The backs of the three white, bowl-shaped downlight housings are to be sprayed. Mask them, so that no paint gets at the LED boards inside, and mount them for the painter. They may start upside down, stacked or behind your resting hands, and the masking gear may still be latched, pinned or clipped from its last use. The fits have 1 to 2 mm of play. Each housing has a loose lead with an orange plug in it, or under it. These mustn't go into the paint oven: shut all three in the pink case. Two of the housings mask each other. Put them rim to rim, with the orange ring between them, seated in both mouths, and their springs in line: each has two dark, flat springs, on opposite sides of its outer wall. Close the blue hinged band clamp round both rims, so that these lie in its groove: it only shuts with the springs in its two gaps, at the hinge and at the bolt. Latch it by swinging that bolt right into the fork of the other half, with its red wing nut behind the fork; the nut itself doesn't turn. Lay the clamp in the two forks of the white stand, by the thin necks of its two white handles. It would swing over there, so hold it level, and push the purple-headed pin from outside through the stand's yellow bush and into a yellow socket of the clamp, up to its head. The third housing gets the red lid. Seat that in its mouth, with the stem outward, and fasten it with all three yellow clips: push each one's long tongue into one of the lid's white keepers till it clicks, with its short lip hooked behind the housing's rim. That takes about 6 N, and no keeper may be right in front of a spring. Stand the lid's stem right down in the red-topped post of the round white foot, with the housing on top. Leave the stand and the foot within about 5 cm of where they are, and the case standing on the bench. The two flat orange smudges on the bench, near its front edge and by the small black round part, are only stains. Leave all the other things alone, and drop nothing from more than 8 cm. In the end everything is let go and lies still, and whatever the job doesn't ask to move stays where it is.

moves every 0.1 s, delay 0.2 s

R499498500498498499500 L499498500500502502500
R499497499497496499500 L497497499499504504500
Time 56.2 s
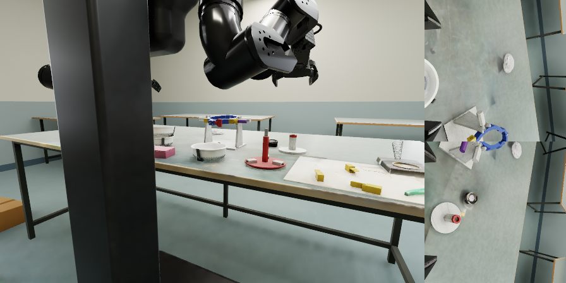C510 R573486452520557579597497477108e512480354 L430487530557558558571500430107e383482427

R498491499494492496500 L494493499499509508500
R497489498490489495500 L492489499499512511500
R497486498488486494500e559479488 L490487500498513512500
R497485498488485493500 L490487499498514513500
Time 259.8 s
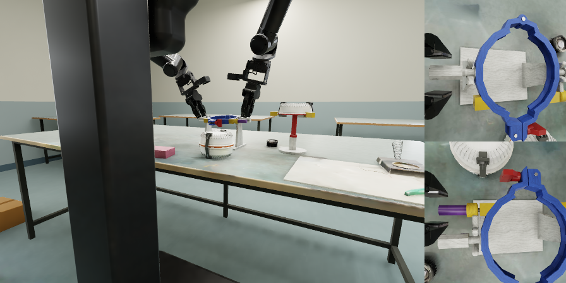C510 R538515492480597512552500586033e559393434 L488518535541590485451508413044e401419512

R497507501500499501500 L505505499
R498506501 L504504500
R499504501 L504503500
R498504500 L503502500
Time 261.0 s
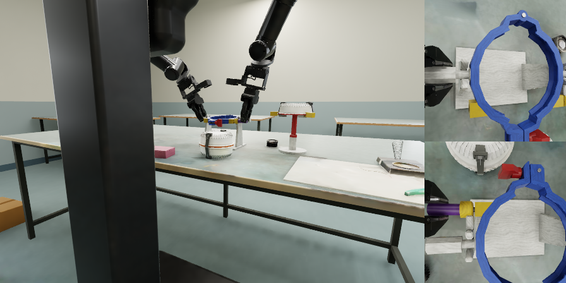C510 R537520493479597512551501586016e560398434 L490521535542590485451509413021e404422511

hold
hold
hold
hold
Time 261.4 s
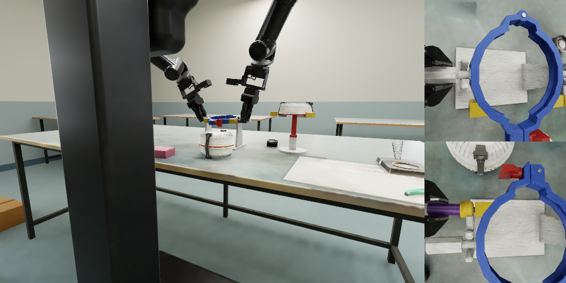C510 R537520493480597511550500586016e560398434 L490521535542590485451508413021e404422511

L501500500499500500490
L501500500498500501490
R501500499 L501500500497500502490
R502500498 L500499499496500502490
R507500496 L500499499496500501490
R512500493
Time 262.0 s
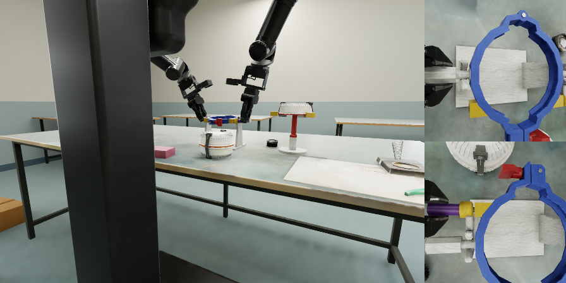C510 R537520493479597512550500587016e561398434 L490521535539590481450503413021e405422511

R515501491
R514500492
R510500495
R508500495
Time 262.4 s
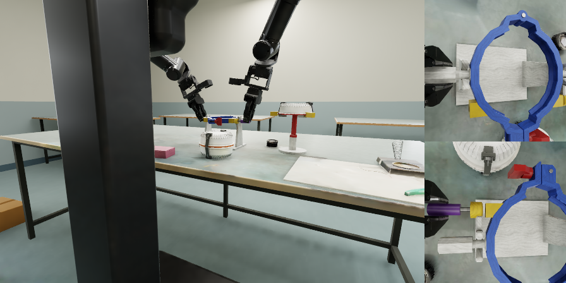C510 R541520491479597512550500587016e562398432 L490521535539590480451502413021e406422511

R508500496
R509500495
R507500496e506502493
R506499497
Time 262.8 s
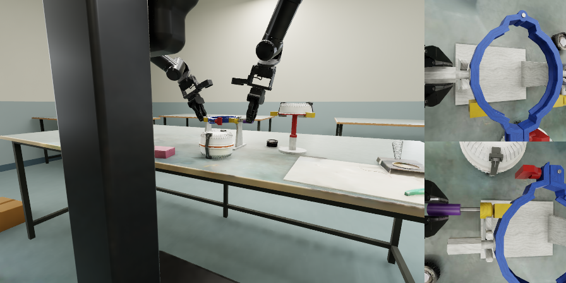C510 R543520489479597511550501587016e564398430 L490521535539590480451502413021e406422511

R504500498
R504500497
R505500497
R504501498
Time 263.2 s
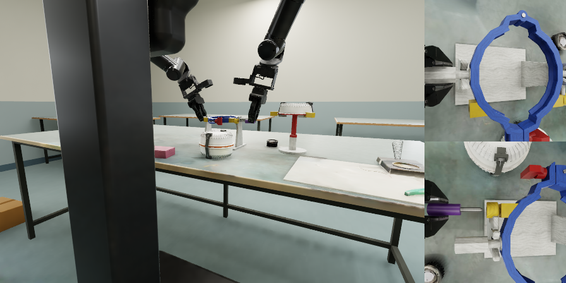C510 R545520488479597512550500587016e565398429 L490521535539590480451502413021e406422511

R503500499
R503500500
R503500500
R502500500
R502500500
R502500500
R502500500
R502500500
R502500500
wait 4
R500498493500502500490 L500497500
R500495487500504500490 L500494500
R497504477500506501490 L500485500
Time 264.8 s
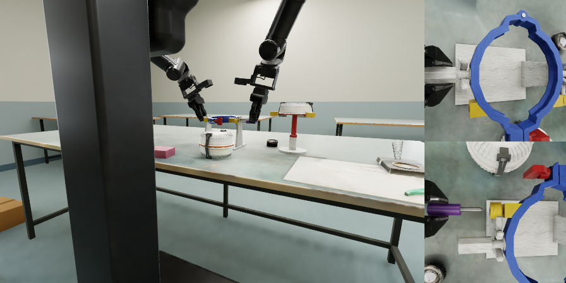C510 R546520486480597512552500585016e567398426 L490521535539590480451502413021e406421512

R496514471501508501490 L500479501
R496515474499506501490 L501482502
R496522484499505501490 L498481504
R497531493500506501490 L494477504
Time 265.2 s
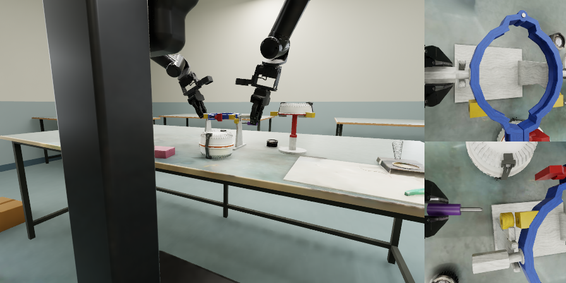C510 R545524478481597515560499580016e569400423 L490515534539590479450502413021e403418512

R496539490499507502490 L493473506
R496525493500504501490e503522498 L496483504
R496524497500504501490e501523499 L493480504
R497530501501505501490 L488472503
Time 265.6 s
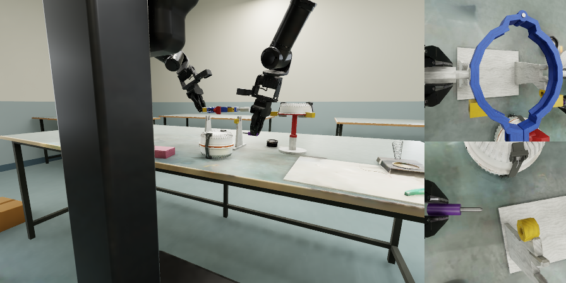C510 R545535475481597516565500576016e570408423 L488507536539590480450502413021e400413512

R496534498500505502490 L488469505
R495528497499503502490 L489474491
R497523499 L488479477500500501490
R496516500500501500490 L492485479
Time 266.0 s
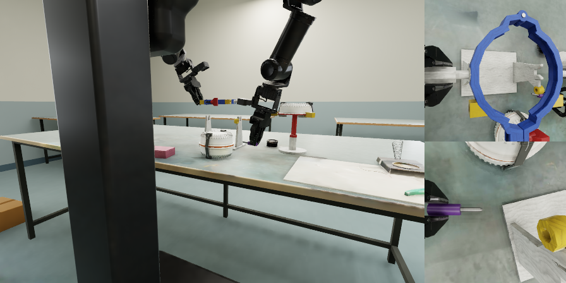C510 R545546475481597518570500571016e569416424 L484498535539590480451502413021e395408511

R497511499 L494491477
R497508500 L493496471
R497508500 L493497464
R496506500 L493498464
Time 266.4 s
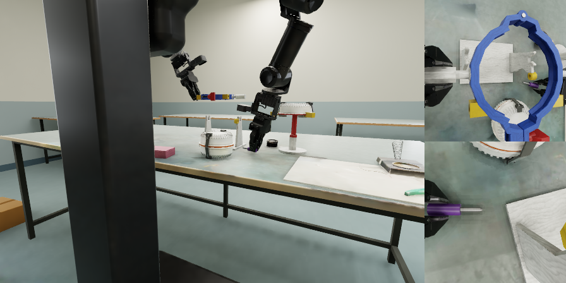C510 R545551475482597518571500570016e568421425 L480494522538590479451501413021e388405509

R497503500 L493500465
R498501501 L493501465
R497501501 L493504465
R497501500 L493506465
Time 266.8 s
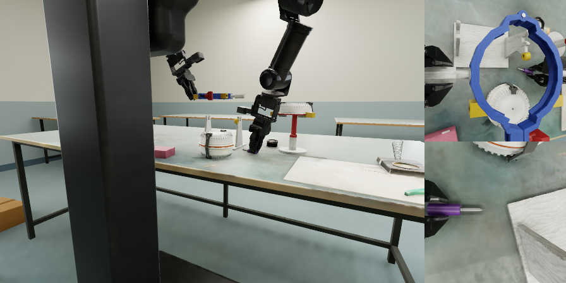C510 R545552475482597518571500570016e568422425 L478494508539590479451501413021e383404508

R497501500 L492507464500501501490
R497501500 L492511464
R497501500 L493515466
R497501499 L493516469
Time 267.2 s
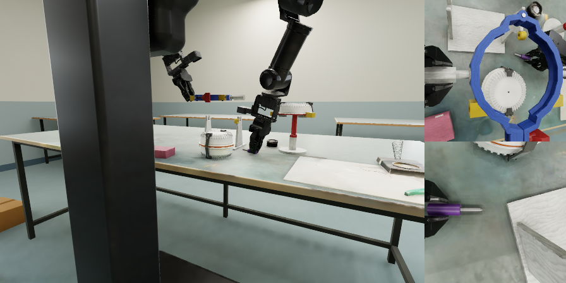C510 R545552476482597519571500570016e568422425 L476496496538590480450502413021e382406508

R497501499 L496522475
R497500499 L501530480
R497500499 L501529484
R497501499 L503525490
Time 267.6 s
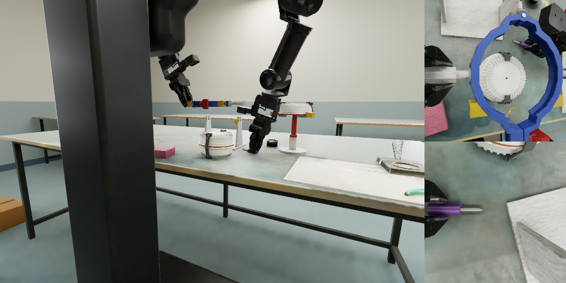C510 R545552476482597519571500570016e568422425 L475506485538590479450501413021e385410509

R498501499 L506522495
R498500499 L506520496
R498500499 L504517497
R498501499 L504513498
